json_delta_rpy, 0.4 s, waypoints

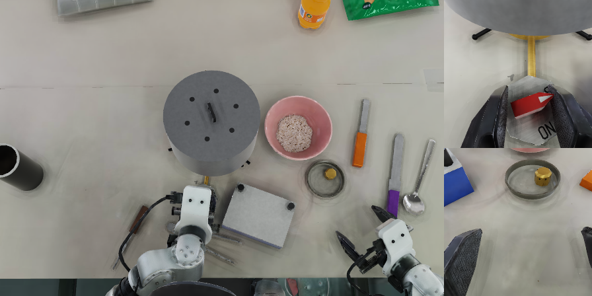R 239 -260 37, 69 57 -46, 63 -78 -2, 81. L 268 40 26, 80 -3 -60, -4 -100 -1, 31. Camera 93 -16 923, 29 3 -96, 10 -99 0

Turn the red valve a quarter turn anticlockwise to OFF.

{"right": {"position": {"x": 0.0, "y": 0.0, "z": 0.1}}, "left": {"position": {"x": 0.3, "y": -0.9, "z": 1.9}, "rotation": {"roll": -0.6, "pitch": 0.0, "yaw": 3.4}, "grip": 0.00}}
